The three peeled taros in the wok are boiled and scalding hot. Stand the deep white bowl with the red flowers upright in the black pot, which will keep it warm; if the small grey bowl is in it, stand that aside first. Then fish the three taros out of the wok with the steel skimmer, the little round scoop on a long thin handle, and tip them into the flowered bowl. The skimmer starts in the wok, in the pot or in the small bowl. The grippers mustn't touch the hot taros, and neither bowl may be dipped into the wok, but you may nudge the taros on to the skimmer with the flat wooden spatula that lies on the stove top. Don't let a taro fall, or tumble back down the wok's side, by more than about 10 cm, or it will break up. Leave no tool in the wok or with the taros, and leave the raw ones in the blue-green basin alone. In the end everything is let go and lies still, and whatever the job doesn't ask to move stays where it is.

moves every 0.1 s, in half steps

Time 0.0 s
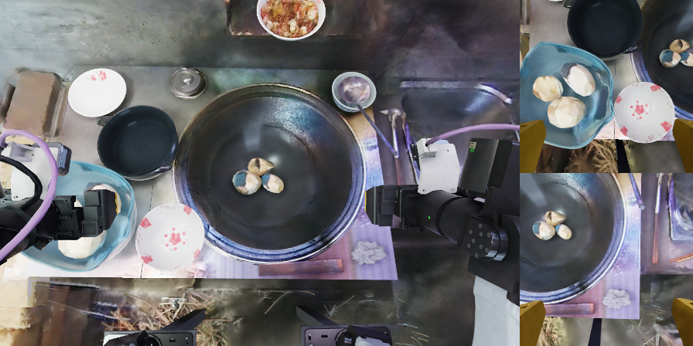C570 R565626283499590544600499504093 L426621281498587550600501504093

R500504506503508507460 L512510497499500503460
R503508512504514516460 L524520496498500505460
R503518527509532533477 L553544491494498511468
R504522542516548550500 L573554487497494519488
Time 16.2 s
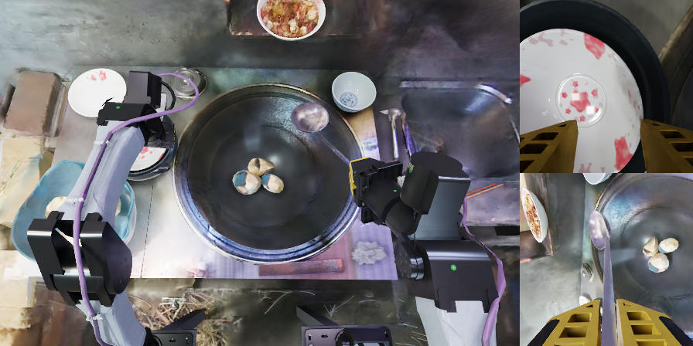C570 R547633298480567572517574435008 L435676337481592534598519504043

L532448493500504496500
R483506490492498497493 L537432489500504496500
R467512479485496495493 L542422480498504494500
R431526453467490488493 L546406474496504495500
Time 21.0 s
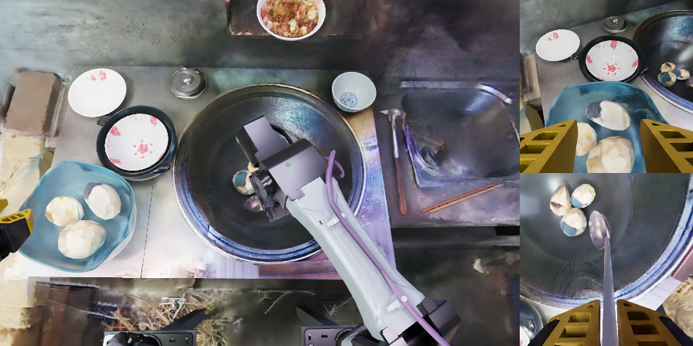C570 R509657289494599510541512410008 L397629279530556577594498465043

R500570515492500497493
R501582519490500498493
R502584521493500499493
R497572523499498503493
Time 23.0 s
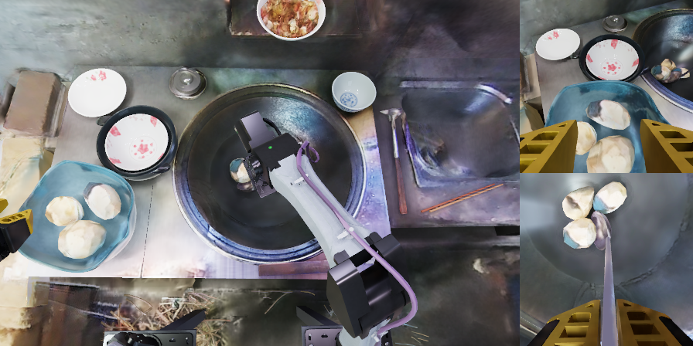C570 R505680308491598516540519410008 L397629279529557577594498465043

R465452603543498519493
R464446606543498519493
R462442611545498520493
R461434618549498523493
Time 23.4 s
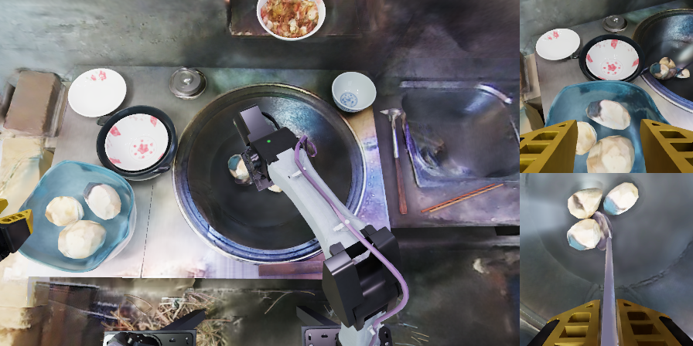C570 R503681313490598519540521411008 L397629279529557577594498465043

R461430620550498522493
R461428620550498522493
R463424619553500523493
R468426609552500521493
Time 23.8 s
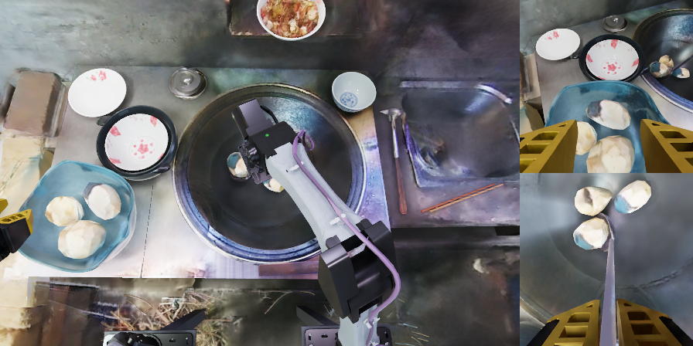C570 R501680317488597521540524411008 L397629279529557577594498465043

R473428600550500520493
R475432595546500517493
R474432593546500517493
R473432591546500517493
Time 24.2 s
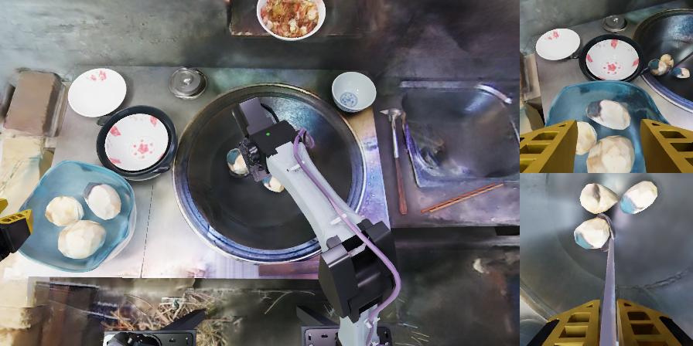C570 R501679319487596524539527412008 L397629279529557577594498465043

R474436589544500518493
R476440582542500517493
R473446570537500515493
R469454556530498515493
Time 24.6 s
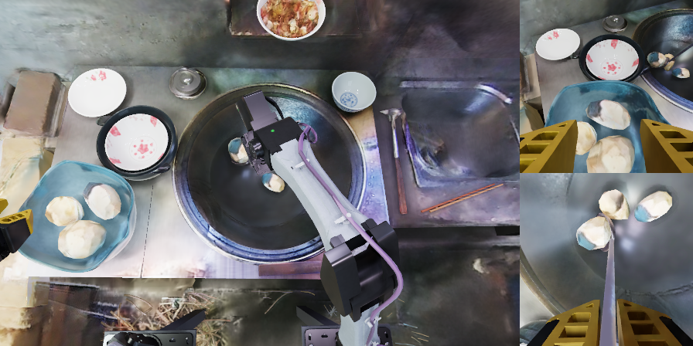C570 R502676324487594531539533414008 L397629279529557577594498465043

R465460547526498515493
R468464542524498516493
R468464542524498516493
R479470533529498518493
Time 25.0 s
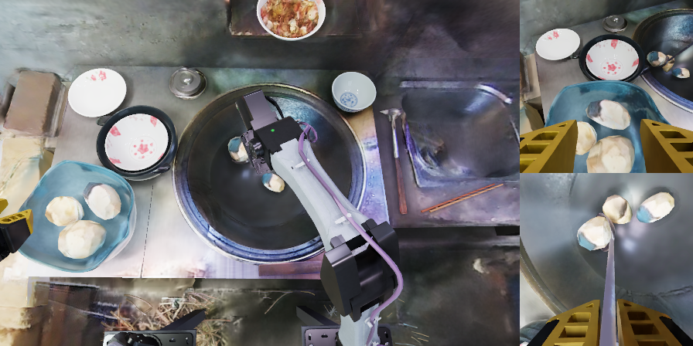C570 R502676324487594531539534414008 L397629279529557577594498465043

R488476524532498519493
R506490500545498525493
R520502481553498528493
R531504459561498531493
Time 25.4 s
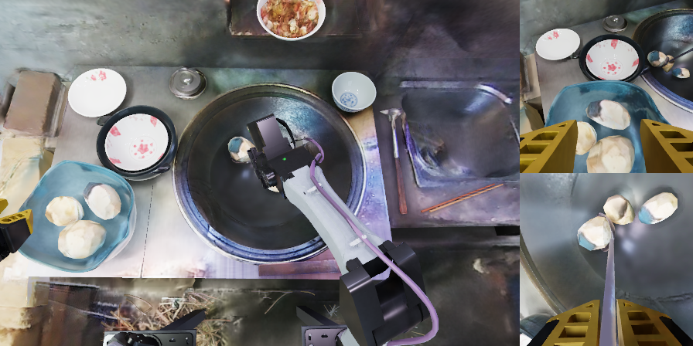C570 R505679319482590540537544418008 L397629279529557577594498465043

R536500446563498532493
R538476430560498529493
R539456417555498527493
R532444430543498521493
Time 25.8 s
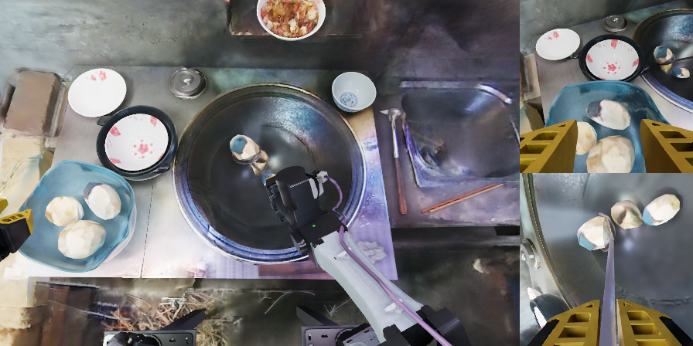C570 R513681305472574561531567433008 L397629279529557577594498465043

R523444447534498518493
R511464474522498510493
R505488487511498506493
R504510490
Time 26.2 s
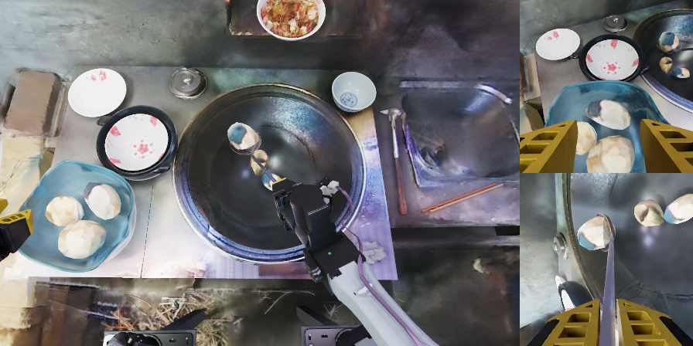C570 R515672301467561572525579444008 L397629279529557577594498465043

R505522485
R506522484
R506522484
R505518487
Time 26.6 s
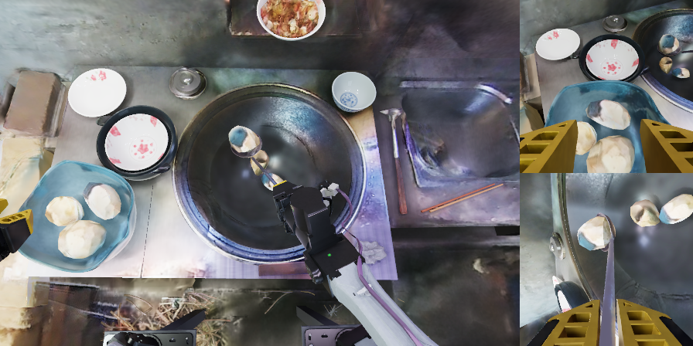C570 R515674299467562571526578443008 L397629279529557577594498465043

R504506494
R500494500
R497490503
R497490503
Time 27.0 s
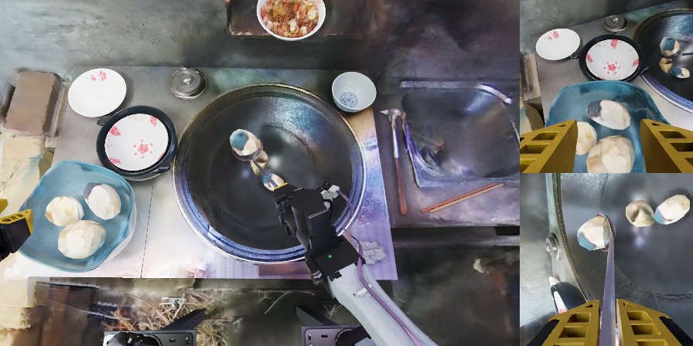C570 R516675299467563571526578443008 L397629279529557577594498465043

R498492501
R498496501
hold
hold
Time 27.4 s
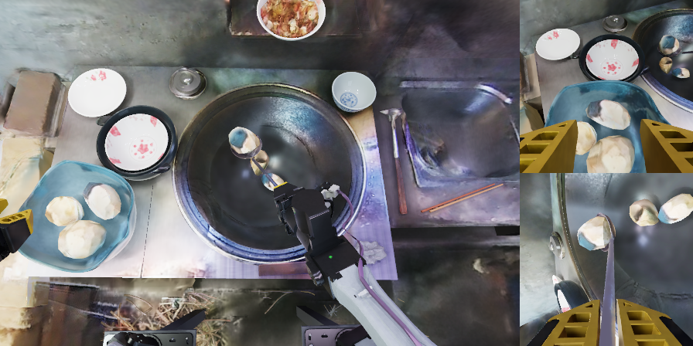C570 R515674299466562571526579444008 L397629279529557577594498465043

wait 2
R490488498500498500493
R483472496501496502493
R461436495503488503493
R443400493505484502493
R421368492508476503493
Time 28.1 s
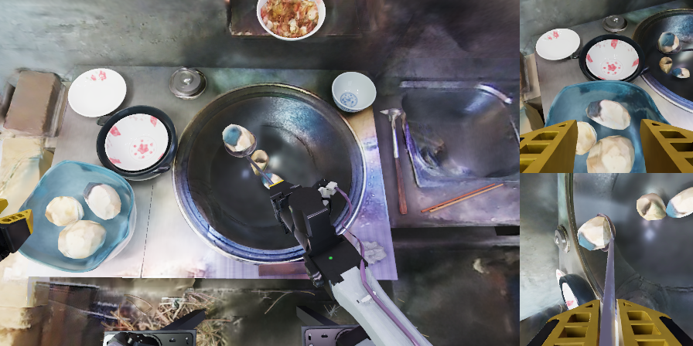C570 R511666299463560571527580447008 L397629279529557577594498465043

R414354491509474505493
R412362487507472506493
R415380483503472503493
R404422482500468500493
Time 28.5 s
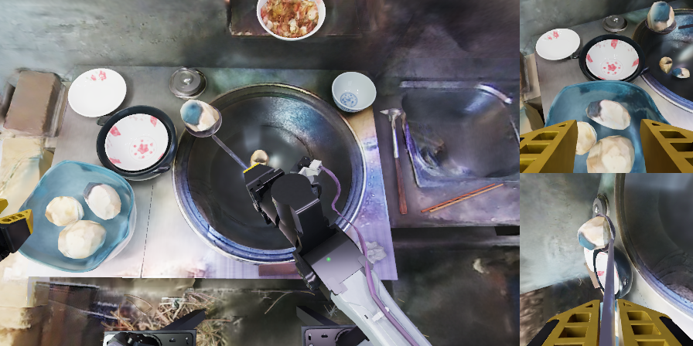C570 R497641299449549571528587460008 L397629279529557577594498465043

R388460486497464499493
R379516496497460493493
R377556502499458487493
R401576507508460482493
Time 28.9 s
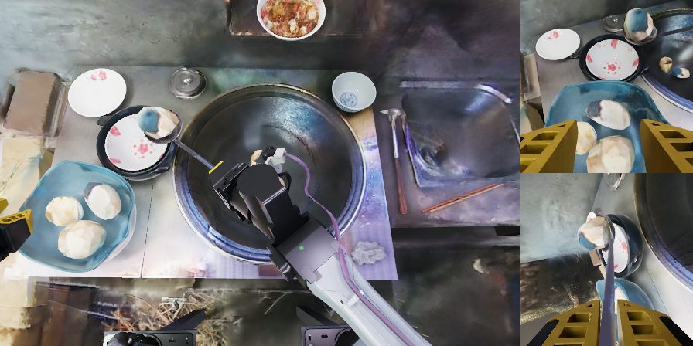C570 R481643298438551560538586466008 L397629279529557577594498465043

R420570512519462479493
R443542519536460476493
R457530522547460472493
R471528519551458461493
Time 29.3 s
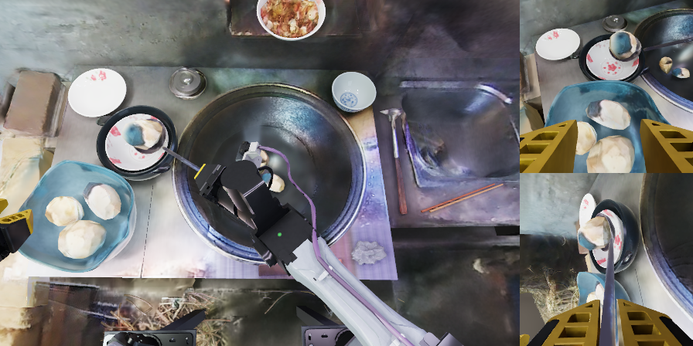C570 R474649300434550556553584487008 L397629279529557577594498465043

R481524517553456456493
R487514516554454453493
R489504515552454454493
R491496519551458457493
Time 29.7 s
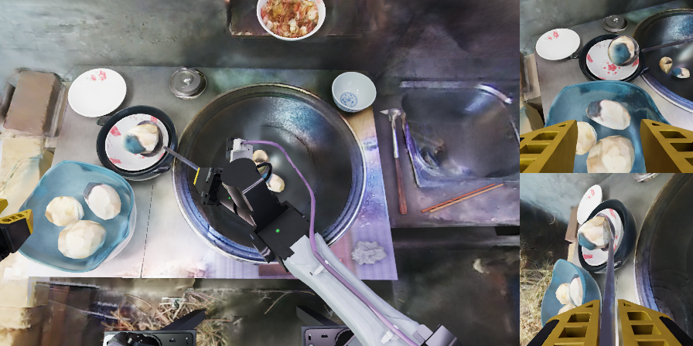C570 R474650302434551555570569520008 L397629279529557577594498465043

R490490522550462459493
R487484521547462461493
R484484520543464463493
R486488519542464461493
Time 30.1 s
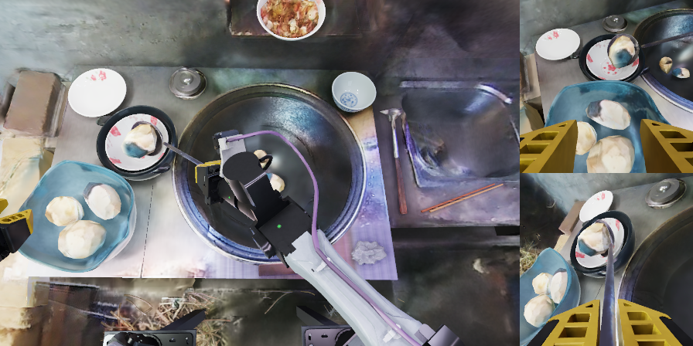C570 R474646304434548557575547547008 L397629279529557577594498465043

R487494516539464460493
R488500512540462455493
R485508506541460453493
R488514507543460447493
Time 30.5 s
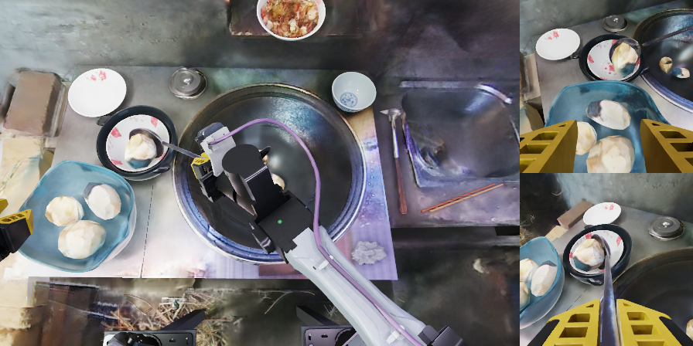C570 R473641306433545558571517568008 L397629279529557577594498465043

R490520506544460445493
R491526504534466451493
R491540499521472457493
R491552495505480465493
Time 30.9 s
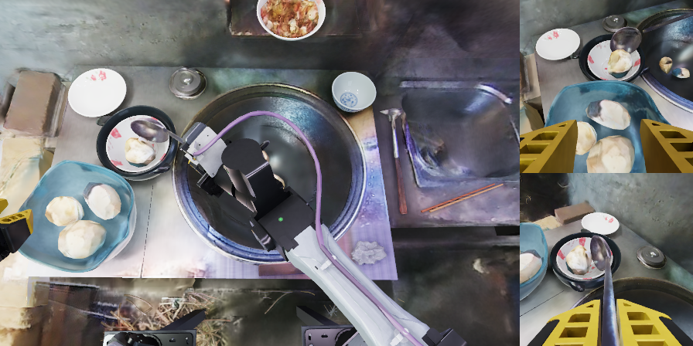C570 R472635308432541561561487578008 L397629279529557577594498465043

R492560492494488474493
R494566492485492480493
R494570490480494482493
R494570490478494483493
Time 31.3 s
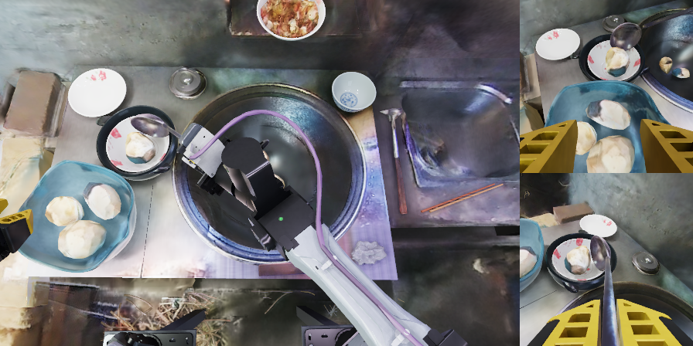C570 R472634309432540561559480578008 L397629279529557577594498465043

R494570490476496484493
R495568489477496486493
R500564485477496486493
R503556481478496488493
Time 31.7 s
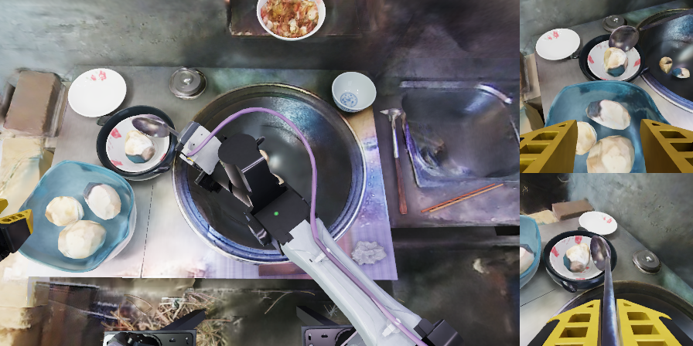C570 R471637310432541561559480579008 L397629279529557577594498465043

R505550481479496487493
R507550480480496489493
R508548477480496489493
R508548477480496489493
R508548477480498489493
R506546478482498488493
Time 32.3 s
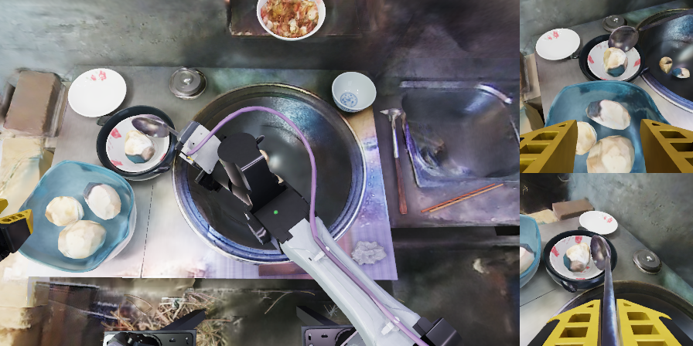C570 R471637311432542561558480579008 L397629279529557577594498465043

R507544480483498490493
R508542482483498490493
R506540482485498491493
R504536483486498493493
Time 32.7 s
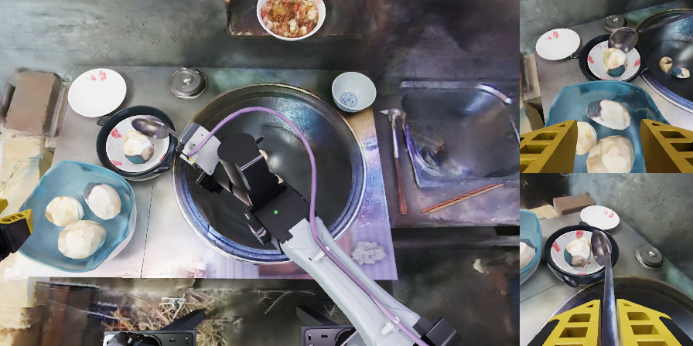C570 R471638310433545560558481579008 L397629279529557577594498465043

R503528486489498494493
R502522488492498497493
R499514492
R496506495
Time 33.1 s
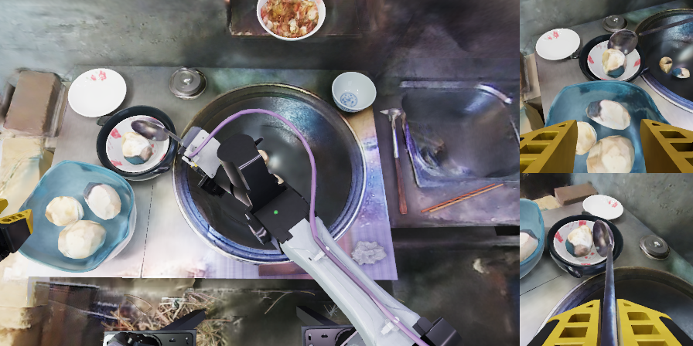C570 R472642309435550557558484580008 L397629279529557577594498465043

R495502498
R496498500
R496496500
R494494502
